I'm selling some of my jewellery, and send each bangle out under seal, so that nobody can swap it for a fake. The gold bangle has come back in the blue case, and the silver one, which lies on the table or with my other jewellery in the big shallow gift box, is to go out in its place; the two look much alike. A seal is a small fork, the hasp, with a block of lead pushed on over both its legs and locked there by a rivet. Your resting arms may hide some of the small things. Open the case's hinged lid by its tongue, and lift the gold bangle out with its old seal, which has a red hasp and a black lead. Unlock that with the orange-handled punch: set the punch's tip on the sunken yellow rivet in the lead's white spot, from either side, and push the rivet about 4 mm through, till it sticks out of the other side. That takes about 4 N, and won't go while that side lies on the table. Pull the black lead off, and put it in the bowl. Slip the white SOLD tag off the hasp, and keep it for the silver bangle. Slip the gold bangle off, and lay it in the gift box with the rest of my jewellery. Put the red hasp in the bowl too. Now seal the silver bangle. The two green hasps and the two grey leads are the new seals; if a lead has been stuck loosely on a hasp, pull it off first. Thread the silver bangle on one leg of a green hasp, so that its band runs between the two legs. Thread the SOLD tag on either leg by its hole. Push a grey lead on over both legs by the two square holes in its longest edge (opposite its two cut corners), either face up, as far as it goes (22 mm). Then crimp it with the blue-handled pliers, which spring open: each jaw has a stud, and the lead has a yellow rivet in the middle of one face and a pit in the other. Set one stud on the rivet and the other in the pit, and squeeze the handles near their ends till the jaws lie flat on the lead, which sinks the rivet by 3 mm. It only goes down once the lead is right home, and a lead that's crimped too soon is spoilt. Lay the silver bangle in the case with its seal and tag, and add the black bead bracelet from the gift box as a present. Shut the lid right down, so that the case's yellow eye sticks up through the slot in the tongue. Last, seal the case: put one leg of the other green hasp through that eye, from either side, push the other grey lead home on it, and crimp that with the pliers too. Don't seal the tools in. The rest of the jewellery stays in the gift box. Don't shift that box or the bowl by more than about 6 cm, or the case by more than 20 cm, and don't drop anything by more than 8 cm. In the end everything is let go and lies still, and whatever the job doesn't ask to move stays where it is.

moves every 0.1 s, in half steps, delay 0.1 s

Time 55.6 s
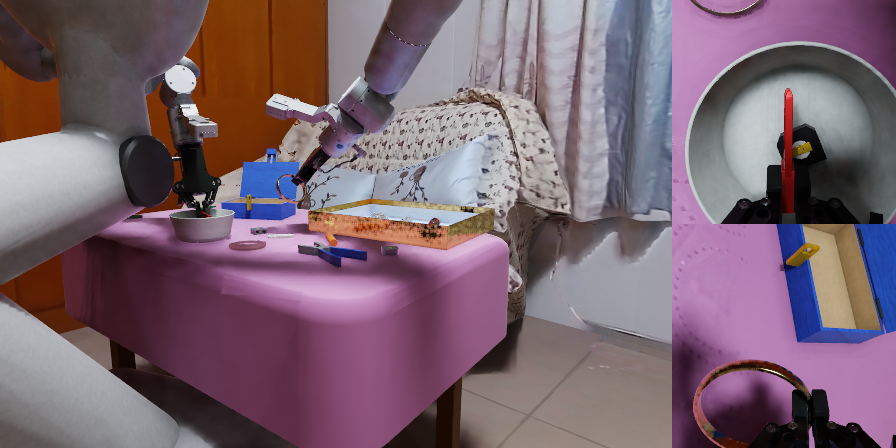C510 R481522498451558565537447576003e535439393 L436539473522594475414506449006e347454506

R542496517472508481498 L498508499501500502510
R542498517472508481498 L500478500500500500507
R541498519472510481498 L500456500
R537500520472510483498 L501444504
R537502520472508483498 L501444504
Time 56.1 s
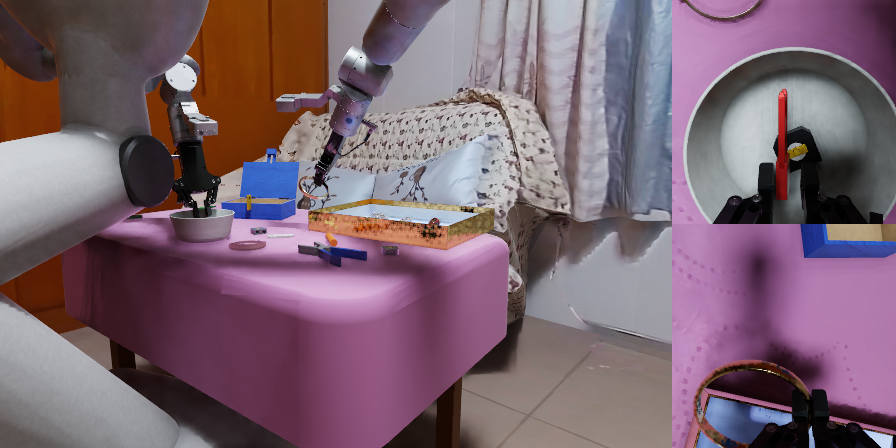C510 R492523500468582548536464586003e536438399 L435534472521594474414505449015e347453506

R543508519472508483498 L501466504
R542510517472510483498 L501488504
R541514513470510482498
R541516513470508482498
R542518515470510484498
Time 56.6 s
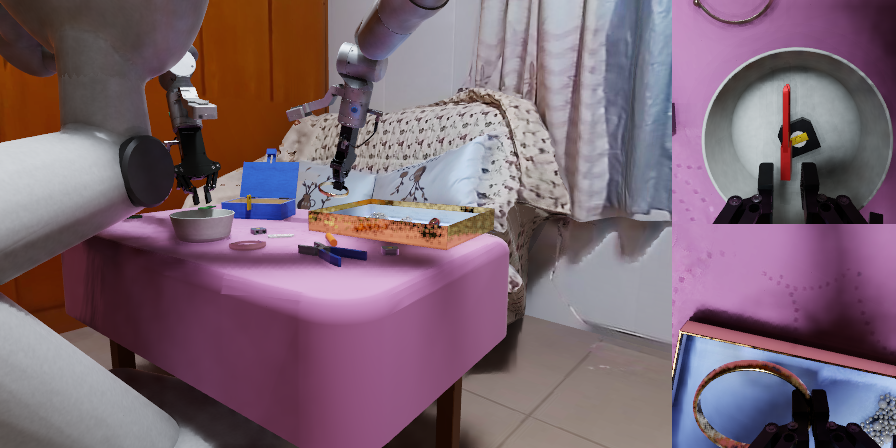C510 R505528502487597521540485591003e533441415 L436530473521594475414505448015e347451507

R544522514470510484498
R545528512470508482498
R544532508472510481498
R525520507485506490498
R506524507495502497498
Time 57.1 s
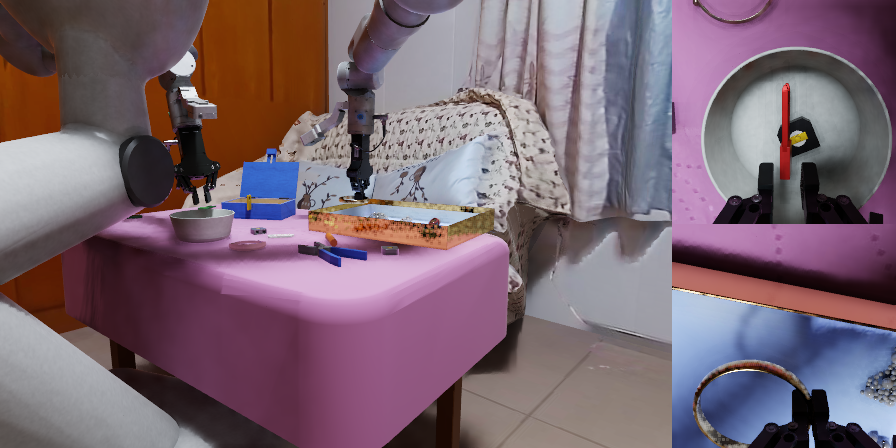C510 R514534504500600501545499589003e530442429 L435529473521594475414505448015e346451507

R502534501
R499536496
R499530496
R498520499e496496514
R498516499e498492513
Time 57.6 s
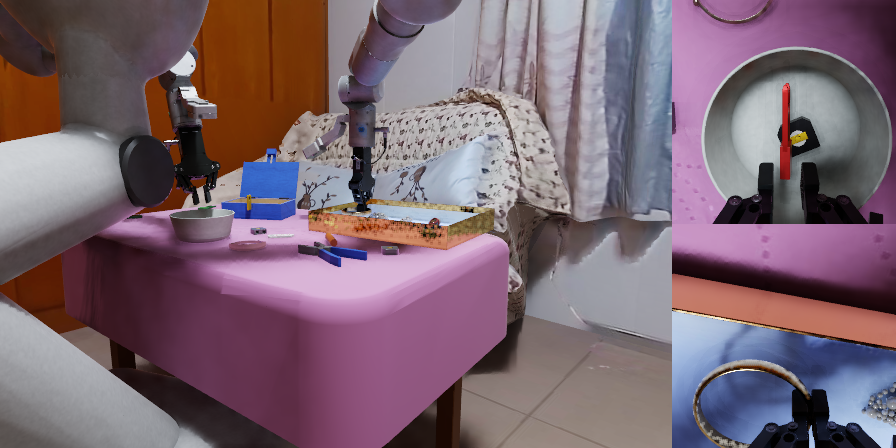C510 R514542503499600500545500589003e527444431 L435529473521594475414505448015e346451507

R505512503
R501514502
R498516499
R497516497
R499516498
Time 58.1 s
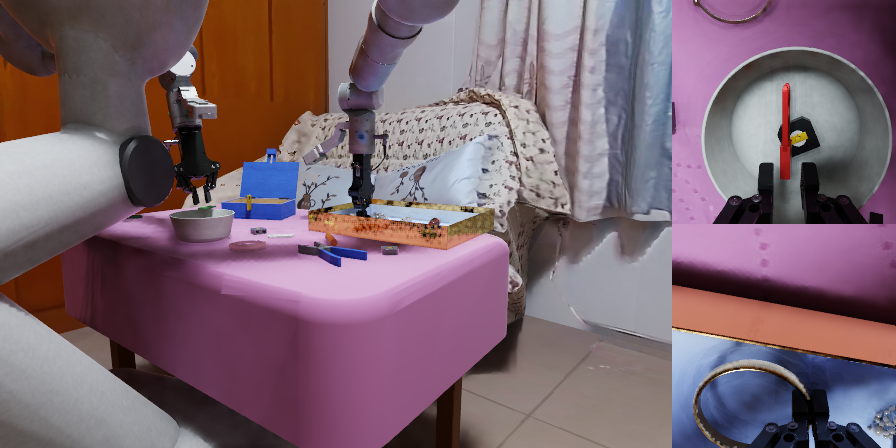C510 R515545504500600501545499589003e527444433 L435529473521594475414505448015e346451507

R499510498498500501514
R498504499498500501511
R498502499498500501508
hold
hold
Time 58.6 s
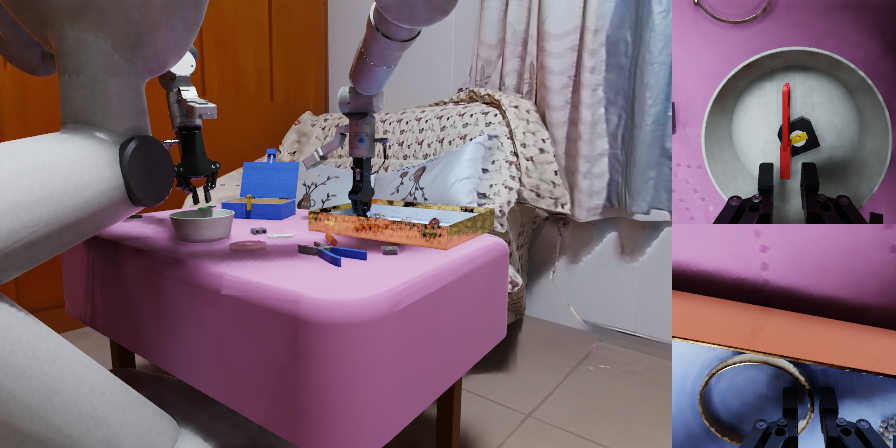C510 R515546504500600500545500589013e526445433 L435529473521594475414505448015e345451507

hold
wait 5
R500472500 L494494521500486494519
R500444500 L488488543501470489519
R496432495501506498500 L480492552501464489512
R489436484501512498500 L481492549500464487500
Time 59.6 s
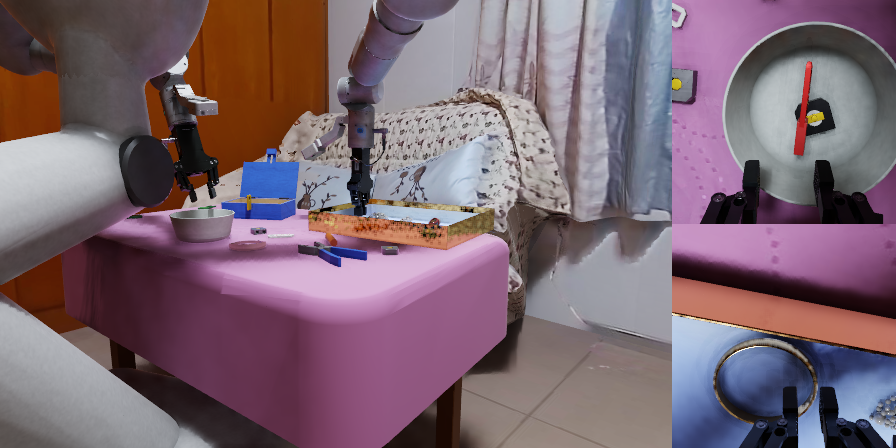C510 R513536502500600499548501588013e529442430 L434527481533592481427513433033e336450504

R473456466502522499500 L480494545499466490500
R463476452502530499500 L479496544499468490500
R469492459501520502500 L488498531500478494500
R469496457501520502500 L486502529500478494500
R462496449500530500500e506512463 L488498539499472490500
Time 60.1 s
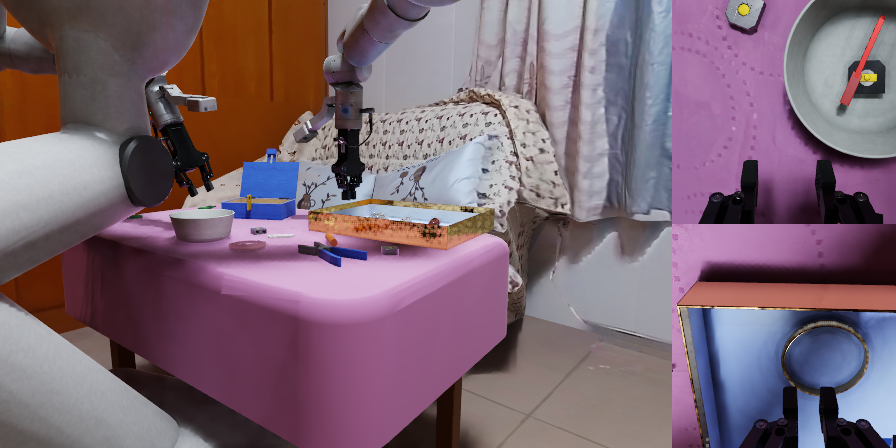C510 R506531494500600500564500577013e532440424 L432525491544589490445518418033e325450498

R466498456498520501500e502510472 L484502530498480494500
R469500459500520500500 L486504529500480494500
R463500451502528499500 L487502539501472489500
R475496451498526494500e522426517 L486504529500478494500
R471498438498534494500e516448504 L485504527498478494500
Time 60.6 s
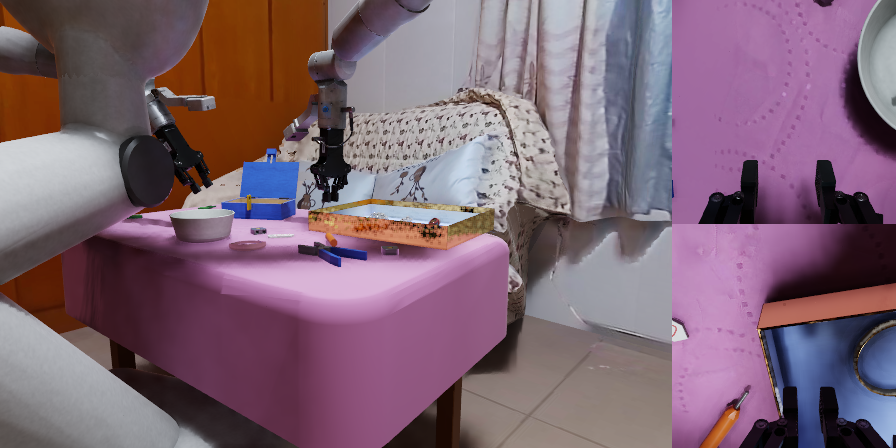C510 R496531485497600501576502564013e534437421 L428525500551586501466522409033e318450492

R464500427496538495500e509482483 L488504537499474490500
R468502434496532495500e506496479 L486506531500480494500
R461508430497532497500 L484510532500478494500
R453512433498532499500 L485508540500472492500
R462510449498522501500e502500493 L482510530498478494500
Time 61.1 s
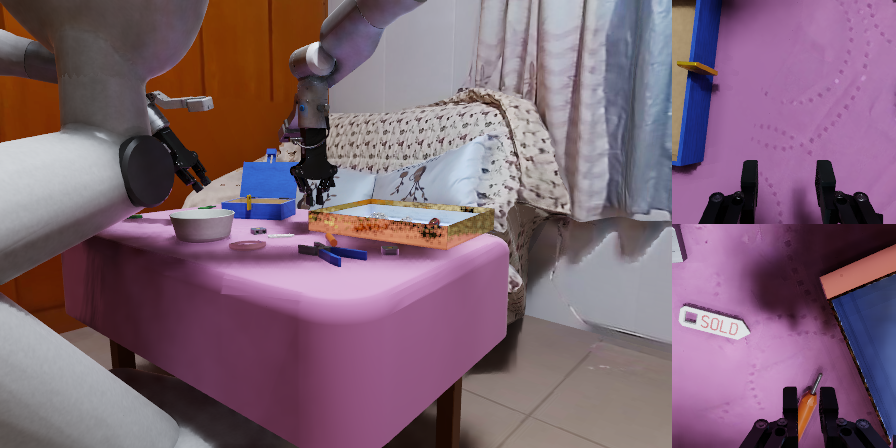C510 R487532472500600501592500540013e535435418 L426525510557581513489524403033e314451487

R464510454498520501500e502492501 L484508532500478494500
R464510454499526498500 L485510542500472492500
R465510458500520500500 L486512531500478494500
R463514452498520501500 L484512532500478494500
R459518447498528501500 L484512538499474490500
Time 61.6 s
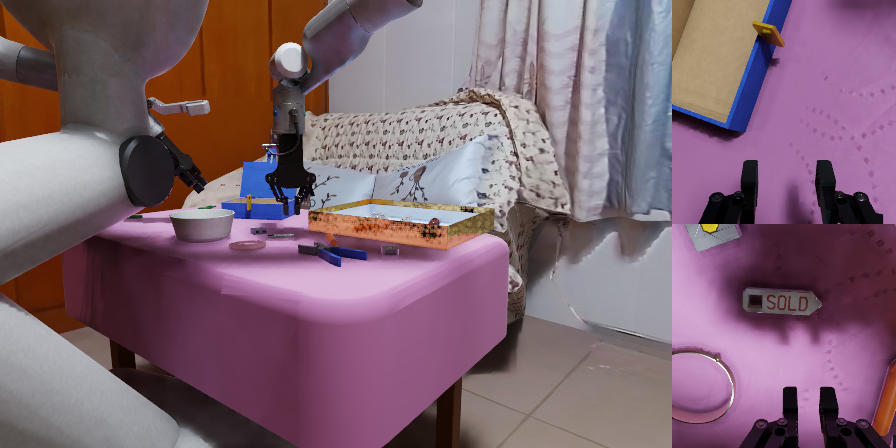C510 R477535460500600501599499517013e535438416 L423526520559576527513524404033e311452483

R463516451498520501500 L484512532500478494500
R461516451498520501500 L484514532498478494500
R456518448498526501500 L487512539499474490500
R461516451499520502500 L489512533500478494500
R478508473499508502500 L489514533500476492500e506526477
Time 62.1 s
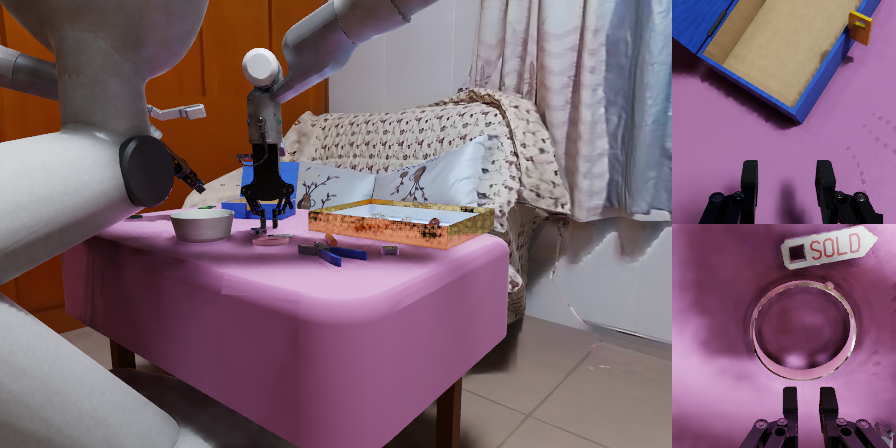C510 R469539450500600501600500498013e533442415 L420528529557572538533523408033e311455479

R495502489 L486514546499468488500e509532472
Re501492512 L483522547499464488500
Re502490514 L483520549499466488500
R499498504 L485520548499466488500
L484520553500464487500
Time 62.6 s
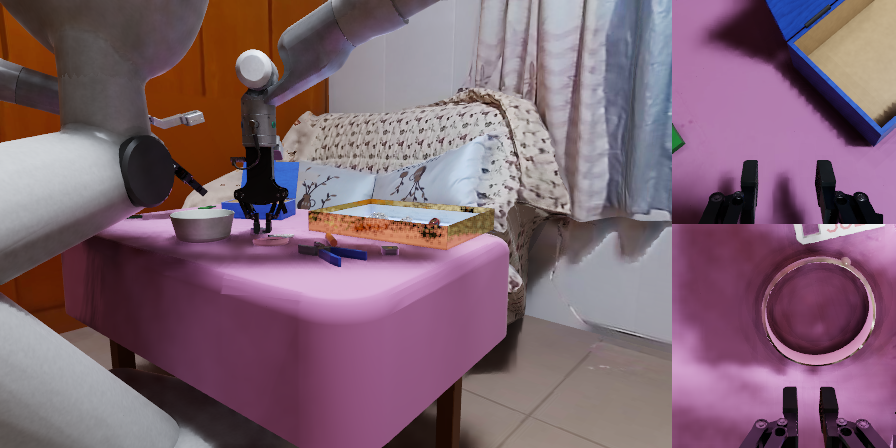C510 R468539449500600500600500497013e533442415 L416531543551566556561518423033e314462474

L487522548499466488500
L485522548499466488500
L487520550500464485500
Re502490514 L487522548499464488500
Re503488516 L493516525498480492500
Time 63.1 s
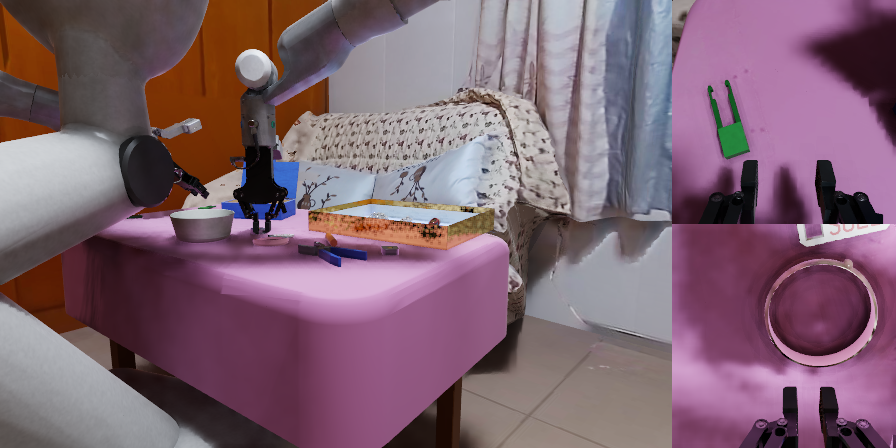C510 R468539449500600500600500497013e533442416 L412535557537560571585509448033e322471471

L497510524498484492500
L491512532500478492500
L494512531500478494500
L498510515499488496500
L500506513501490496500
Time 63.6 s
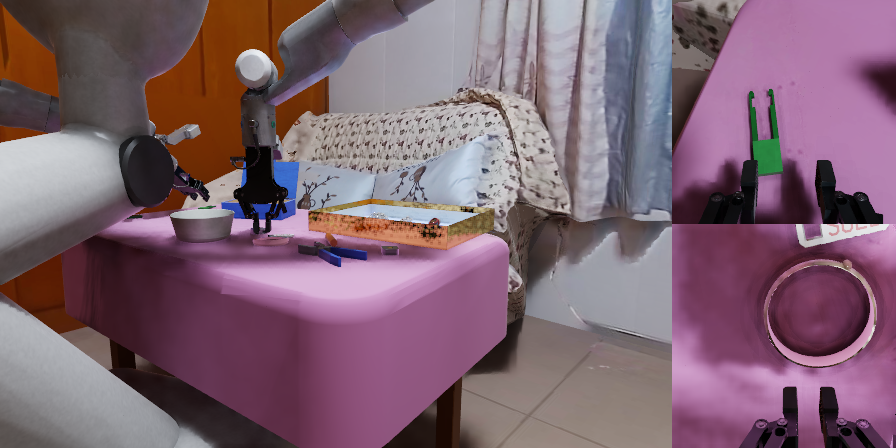C510 R468539449500600500600500497013e533440418 L410537563530559575591504460033e328475469

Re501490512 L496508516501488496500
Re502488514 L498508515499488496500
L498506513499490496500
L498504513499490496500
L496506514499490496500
